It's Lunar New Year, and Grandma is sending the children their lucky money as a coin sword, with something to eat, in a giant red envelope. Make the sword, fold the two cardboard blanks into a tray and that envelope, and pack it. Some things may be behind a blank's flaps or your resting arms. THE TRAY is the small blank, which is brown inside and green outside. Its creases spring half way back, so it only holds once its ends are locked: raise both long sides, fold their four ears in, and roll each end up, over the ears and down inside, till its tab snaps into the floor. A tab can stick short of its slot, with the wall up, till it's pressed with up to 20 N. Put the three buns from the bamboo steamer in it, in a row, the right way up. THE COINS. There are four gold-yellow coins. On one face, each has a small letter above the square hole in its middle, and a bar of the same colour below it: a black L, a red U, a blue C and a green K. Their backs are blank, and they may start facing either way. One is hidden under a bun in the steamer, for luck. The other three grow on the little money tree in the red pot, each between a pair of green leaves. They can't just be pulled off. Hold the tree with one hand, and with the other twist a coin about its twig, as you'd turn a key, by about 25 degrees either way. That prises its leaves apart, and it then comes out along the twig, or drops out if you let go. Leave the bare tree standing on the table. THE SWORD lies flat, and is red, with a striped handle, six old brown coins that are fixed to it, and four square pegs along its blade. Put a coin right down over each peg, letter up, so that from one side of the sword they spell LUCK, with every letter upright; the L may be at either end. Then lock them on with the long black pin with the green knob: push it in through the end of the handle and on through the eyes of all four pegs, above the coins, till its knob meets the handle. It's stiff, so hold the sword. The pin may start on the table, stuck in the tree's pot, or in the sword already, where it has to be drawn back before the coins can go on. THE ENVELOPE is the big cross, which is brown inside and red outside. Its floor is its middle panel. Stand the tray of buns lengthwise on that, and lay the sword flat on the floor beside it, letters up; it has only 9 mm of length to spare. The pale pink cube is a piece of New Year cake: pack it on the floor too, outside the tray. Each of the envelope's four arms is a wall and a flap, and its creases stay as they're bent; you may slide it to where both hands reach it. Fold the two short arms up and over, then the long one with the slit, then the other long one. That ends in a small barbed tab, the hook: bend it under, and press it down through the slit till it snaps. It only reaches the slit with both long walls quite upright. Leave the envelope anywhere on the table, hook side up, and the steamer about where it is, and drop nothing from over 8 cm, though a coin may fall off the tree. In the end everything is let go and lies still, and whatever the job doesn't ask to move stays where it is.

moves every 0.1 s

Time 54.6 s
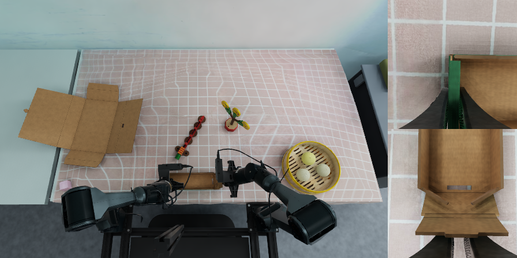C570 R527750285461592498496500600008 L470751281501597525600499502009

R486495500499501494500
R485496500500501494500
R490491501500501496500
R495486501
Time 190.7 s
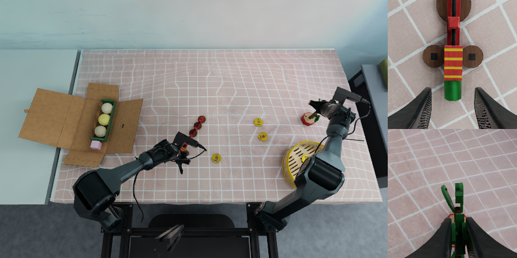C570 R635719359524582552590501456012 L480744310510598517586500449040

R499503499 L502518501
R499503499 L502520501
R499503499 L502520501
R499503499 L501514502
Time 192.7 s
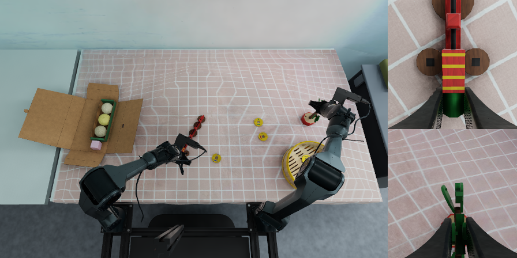C570 R635719358525581553590501456012 L481750310510598517586500450019

R499503499499500501538 L501463494
R499502500499500500528 L506464488501510499490
R500498500500500500508 L511472482501519498490
R497489495 L513483479501525498490
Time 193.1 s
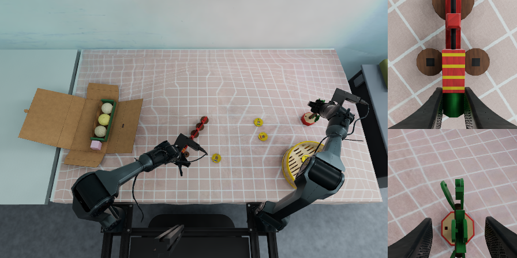C570 R635721358524582552590502456049 L481742307510598516580502440019

R495481490 L513489478500527498490
R488472482 L511493478500527499490
R483466476 L511494479500528499490
R466476466498492498500 L511493480500528498490
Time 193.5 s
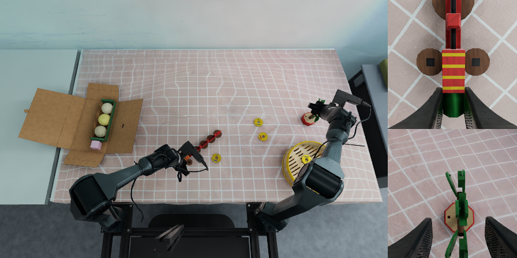C570 R632716354523582552590502456049 L483742302512599512562502421019

R451489459496484497500 L512493480500527497490
R439501456493471495500 L512493480500527497490
R434506458492462494500 L513493479501527497490
R435507460491456493500 L513493478501528497490
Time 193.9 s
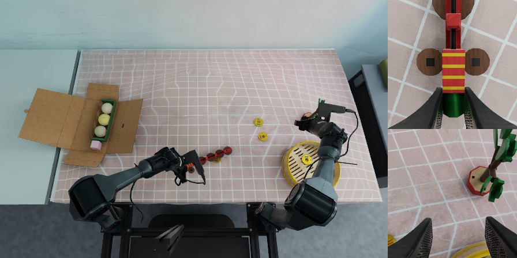C570 R613716338511585551599495486049 L486742296516599506532501405019

R437506461491454492500 L514494477501528497490
R439506462491452492500 L515501475500522497490
R441506463491452493500 L515508473500516497490
R443506463491452493485 L512514481500508497490
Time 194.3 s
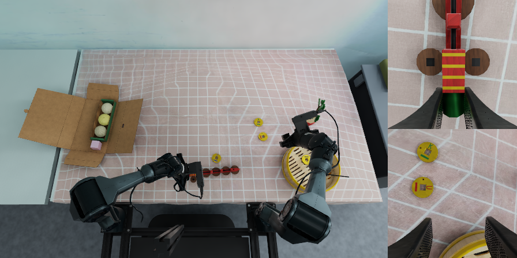C570 R593720326494590542592489538045 L489744289517598502508501400019

R444506463490452493485 L509519489500504497490
R444506461490452493492 L506512496
R445507460490452493500 L505504497
R444508457489453492500 L505501498
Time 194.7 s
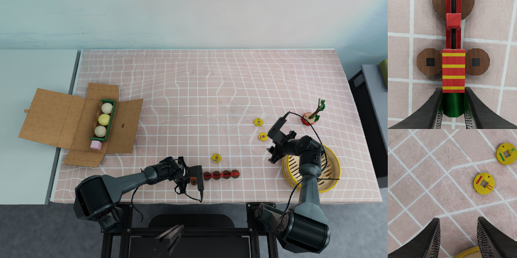C570 R574723315481595526558490581034 L490749287518598502507501400019

R443508455489453492500 L505502498
R441509453490455493500 L505504497
R441509451490458493500 L504505497
R442512452492467494500 L503505497
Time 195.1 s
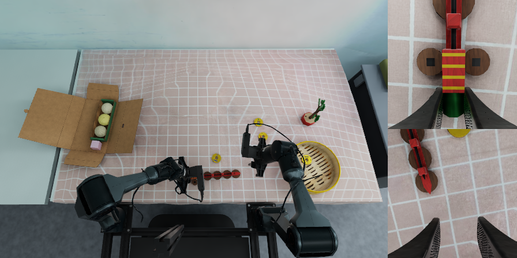C570 R552727301480598506510496599034 L490750288519598503507501400019

R445515454494476495500 L502506496
R463525468497488497500 L501505496
R479532483500496499500 L501504495
R492523495 L501504495
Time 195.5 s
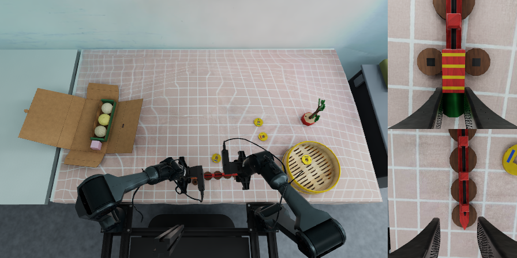C570 R540736290483599498494501600034 L491750288520598503506502400019

R497511499 L500504495
R498502500 L500504495
L501504495
L500504496
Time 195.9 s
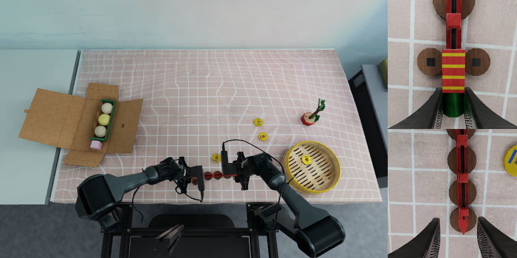C570 R540738291483599500494499600034 L491750288520598503506502400019

R499499498 L500504496
R499499498 L501504495
L500504495
L500504496
L500504495
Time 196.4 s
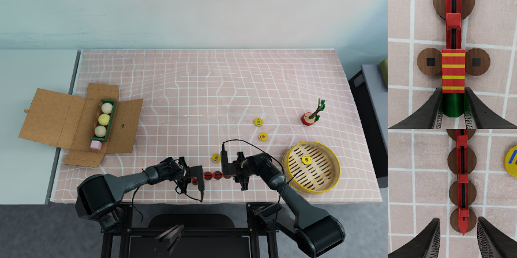C570 R540738291483599500494499600034 L491750288520598503506502400019

R500507501499499499500 L500503496
R500514505 L500502497
R500519507499498500500 L500501498
R499522508 L500501498
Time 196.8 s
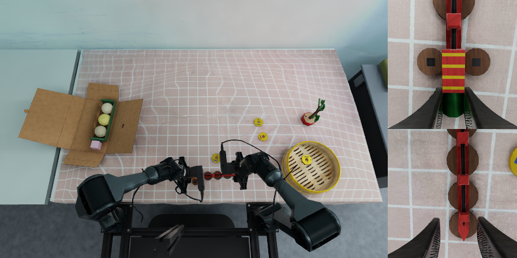C570 R539743291484599497493502600034 L491750288520598503506502400019

R500520506 L500500499498499500490
R501518504 L500499499
R501516502
R501516502
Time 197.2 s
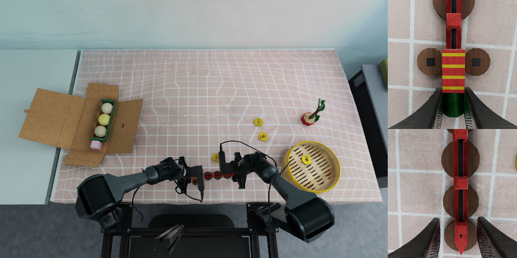C570 R539749292483599497493502600034 L491750288520598503506502400019

R501511502
R501506501
R502502501
R502501500
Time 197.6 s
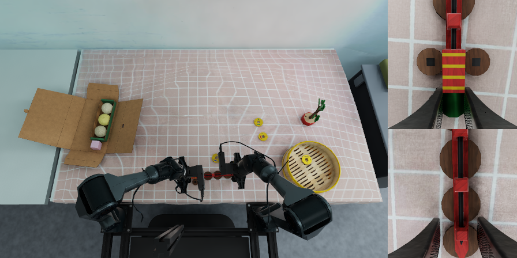C570 R539750292483599497493502600034 L491750288520598502507500400019

R502501500501499500474
R502501500501499500474
R501500501501500500488
hold
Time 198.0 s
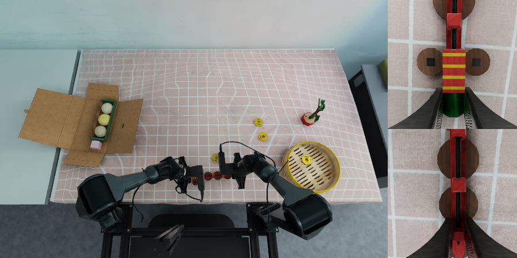C570 R539751292483599497492501600011 L491750288520598501506500400019

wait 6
L494500500
L488500499
L483500498
L478501498
L477501498
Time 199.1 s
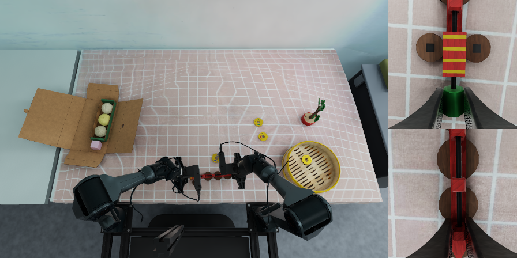C570 R539751292483599498493501600011 L487750287520598501507499400019

L477501498
L477501498
L477501498
L478501498
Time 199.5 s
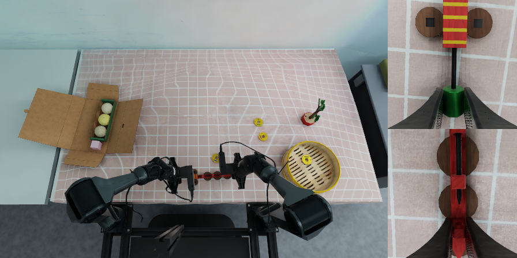C570 R539751292483599498493501600011 L481750287520598500507499400019

L478501498
L478500498
L478500499
L478501498
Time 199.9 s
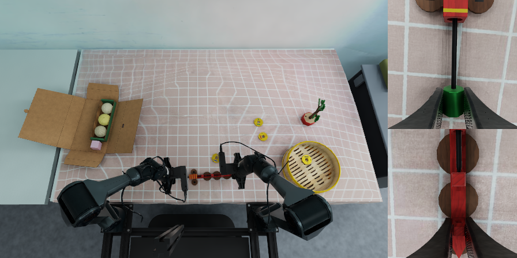C570 R539751292483599498493501600011 L474750287520598500508499400019

L478501498
L478501498
L478500498
L479500498501501501490
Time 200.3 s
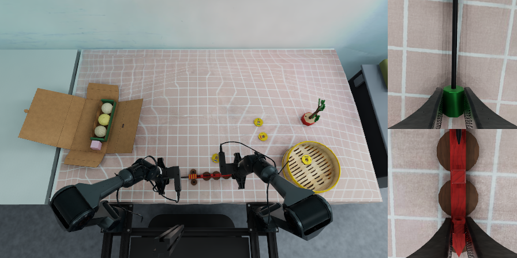C570 R539751292483599498493501600011 L468750286520598500507499400019

L479501498
L478501498
L477501498
L477501497
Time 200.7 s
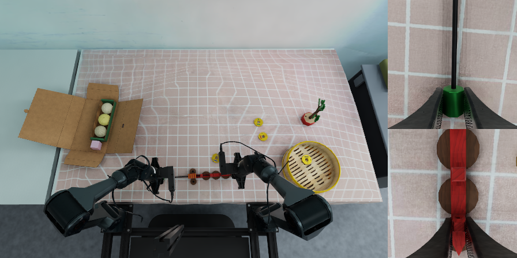C570 R539751293483599498493500600011 L462750287520598502507500400019

L478501496
L478501495
L478501495
L484501496
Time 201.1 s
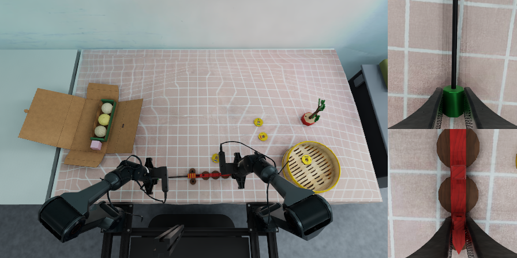C570 R539751293483599499494500600011 L457750286520598502507500400019

L485501496
L485501496
L485501495
L489501496
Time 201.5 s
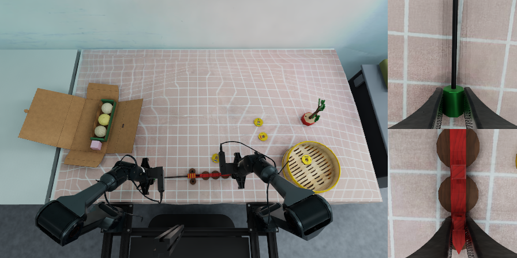C570 R539751293483599499493500600011 L453750286521598502507500400019

L489501496
L489501496
L488501496
L488501496
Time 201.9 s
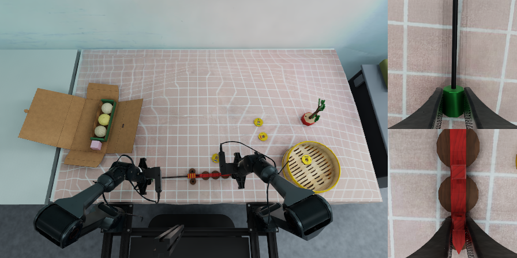C570 R539751293483599499493500600011 L451750286521598501507500400019

L490501496
L493501496
L495501497
L496501497
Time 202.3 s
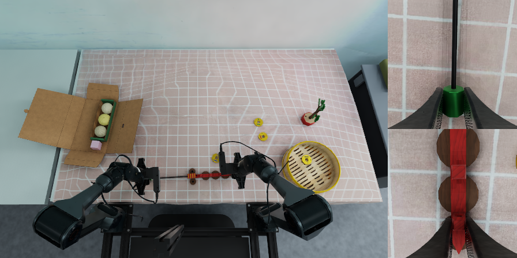C570 R539751293483599499493500600011 L449750286521598501506500400019

L496501497
L496501497
L496501497
L497501497
L497501497
L497501497
L497501498
L497501498
L498501498
L498501498
L498501498
L498501498
L498501498
L498501498
L498501498
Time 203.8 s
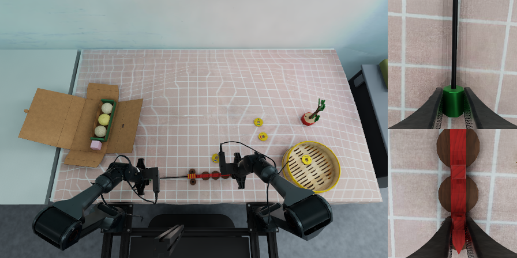C570 R539751293483599498493501600011 L449750286521598502506500400019

L498501498
L498501499
hold
hold
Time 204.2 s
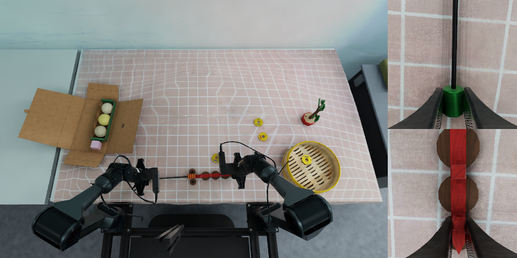C570 R539751293483599498493501600011 L449750285521598502507500400019

R500500500500500500519
R500500500500500500519
R500500500500500500510
L501499501
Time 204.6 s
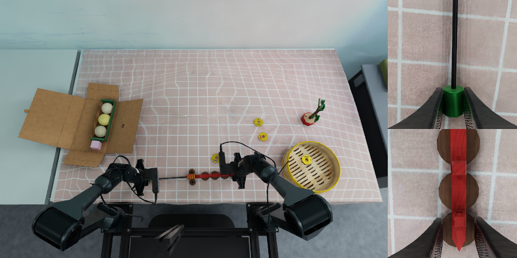C570 R539751293483599498492501600029 L448750285520598501507499400019

L501499501
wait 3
R500496500
R500492501
R498480503500503499500
R496470506500505499500
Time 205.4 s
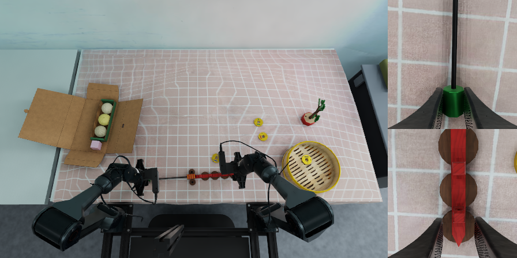C570 R539747293484599498493501600029 L448750285520598501507500400019

R484470519500516496527
R472474530499524494527
R463482540499532493513
R460490544498534492500
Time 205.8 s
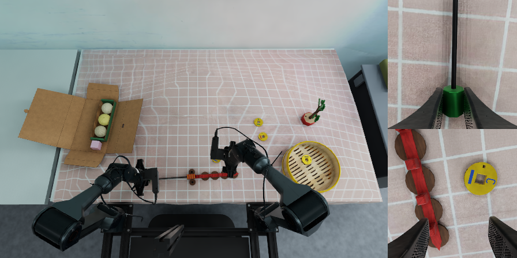C570 R530739304489599501518501598055 L448750285520598501507500400019

R469504534499526494500
R479515523499517495500
R490514511499508497500
R495508506500503499500
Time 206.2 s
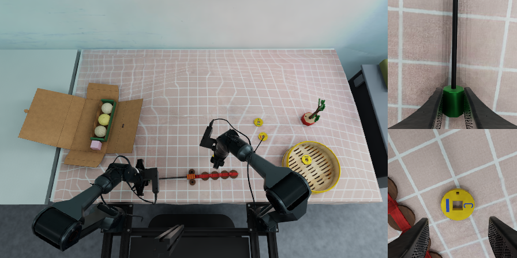C570 R524742311496600499536502593055 L448750285520598501507500400019

R496502504
R496500504
R496500503
R496501503
R497501503
R497501503
R497501503
R497501503
R497501503
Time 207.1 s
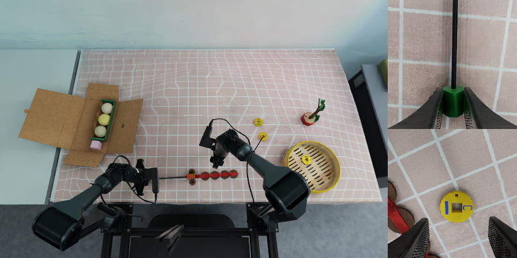C570 R524742311496600500536502593055 L448750285520598501507500400019

R498500503
R499500502
hold
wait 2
R500512498
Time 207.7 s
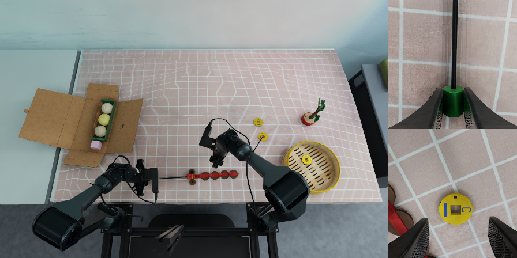C570 R523743312495600501536501593055 L448750285520598501507500400019

R501525496
R502527495
R503524495
R503519496
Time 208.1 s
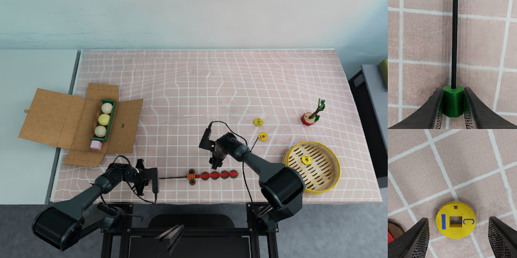C570 R523749312495600501536501593055 L448750285520598501507500400019

R502518496
R502512496
R502507496
R502504495
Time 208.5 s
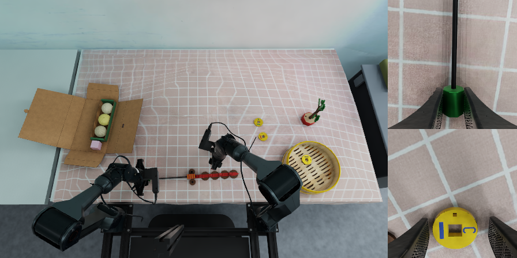C570 R523753312495600502537500593055 L448750285520598501507500400019

R503503495
R503503495
R503503495
R503503495498500499472
R503503495498500499472
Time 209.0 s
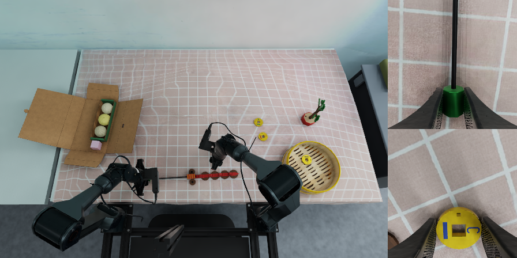C570 R523753312495600502537500593042 L448750285520598501507500400019

R502503495499500500486
R502503495499500499487
R503503495499500499487
R503503495499500499487
R502503495
R502503495
R502489495499498500490
R503475495499496500490
R505460481499485499490
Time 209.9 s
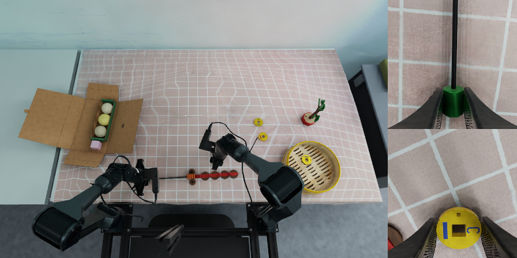C570 R523749311495600501534500594041 L448750285520598501507500400019

R506449469499476499490
R507460453499470500490
R510474443499468500490
R510503456499477499490
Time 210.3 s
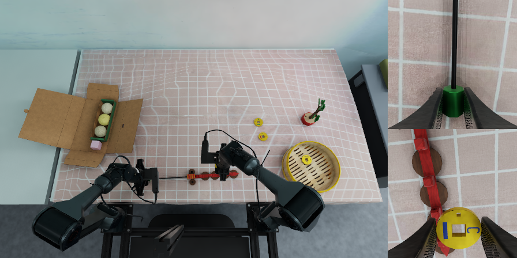C570 R525738297495600500503501600041 L448750285520598501507500400019

R507523474499486499490
R503521490500494500490
R500511497500497501490
R499504499
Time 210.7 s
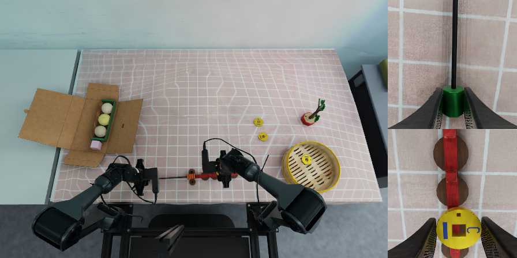C570 R526743293495600499495500600041 L448750285520598501507500400019

R500502498
R501501497
R500501497
R500501497
R500501497
R501501497
R501501497
R501501498
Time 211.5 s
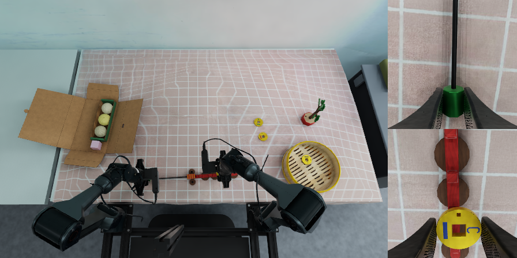C570 R526743293495600499494501600041 L448750285520598501507500400019

R501501498
R501501498
R500501498
R501501498
R501501498
R501501498
R501501498
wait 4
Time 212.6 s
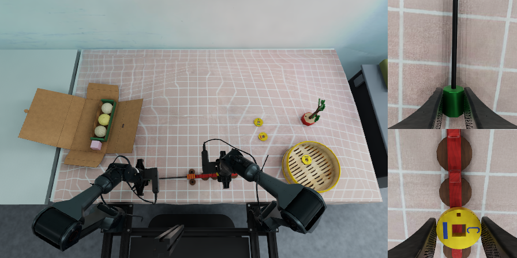C570 R526743292495600498494501600041 L448750285520598501507500400019

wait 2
R499502500
R498505499
R497508499
R498507499
R499505499
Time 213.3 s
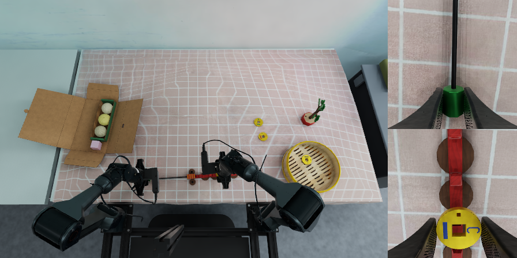C570 R526745292495600498494501600041 L448750285520598501507500400019

R499502500
hold
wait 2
R499504499500500500490
R499506499
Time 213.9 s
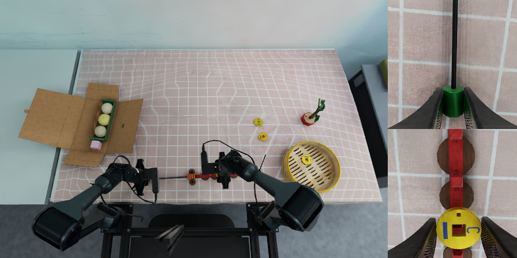C570 R525746292495600498494501600041 L448750285520598501507500400019

R500508499
R500509498
R500509498500499500490
R500506499
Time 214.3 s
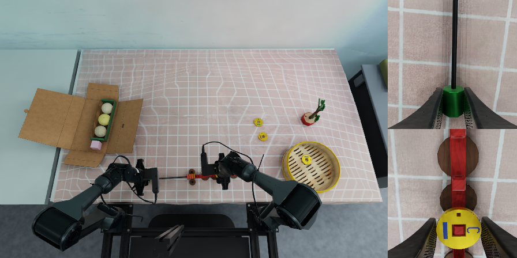C570 R525748292495600498493501600041 L448750285520598501507500400019

R500503500
hold
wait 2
R500504500
R500506500
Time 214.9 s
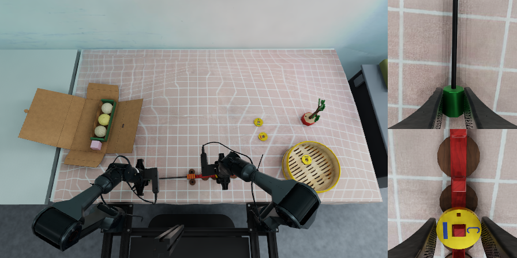C570 R525750291495600498493501600041 L448750285520598501507500400019

R500507500 L495500500
R500507500 L489500499
R500505500 L490500499
R502503499 L494502496
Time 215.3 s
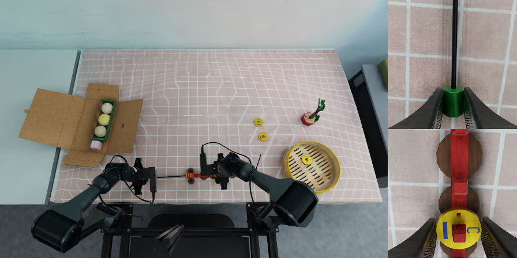C570 R524751292494600500493500600041 L446750287520598503506502400019

R504503498 L497503494
R504503497 L498503494
R504502498 L498502495
R504502498 L498502495
R504502498 L498502495
R504502498 L498502495
R504502498 L498502495
R504502498 L498502495
R503502498 L499502496
